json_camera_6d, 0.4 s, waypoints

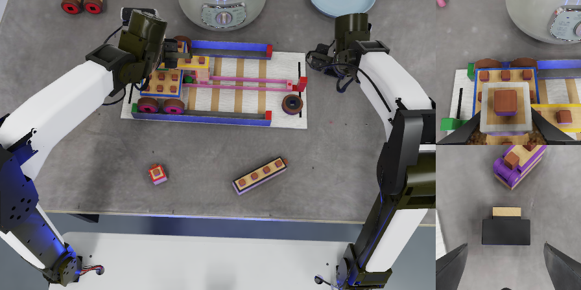R 302 -194 861, 19 -13 97, 93 33 -13, 69. L -132 -214 777, 5 -38 92, 100 6 -3, 31. Camera 795, -1 -35 -94
{"right": {"position": [0.302, -0.194, 0.861], "rotation": [0.302, -0.935, -0.187, 0.935, 0.329, -0.133], "gripper": 0.069}, "left": {"position": [-0.132, -0.214, 0.777], "rotation": [0.045, -0.924, -0.380, 0.998, 0.061, -0.031], "gripper": 0.031}}

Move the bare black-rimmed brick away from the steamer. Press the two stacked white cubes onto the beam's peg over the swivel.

{"right": {"position": [0.302, -0.194, 0.861], "rotation": [0.302, -0.935, -0.188, 0.935, 0.328, -0.133], "gripper": 0.069}, "left": {"position": [-0.133, -0.208, 0.783], "rotation": [0.049, -0.926, -0.373, 0.998, 0.064, -0.028], "gripper": 0.000}}
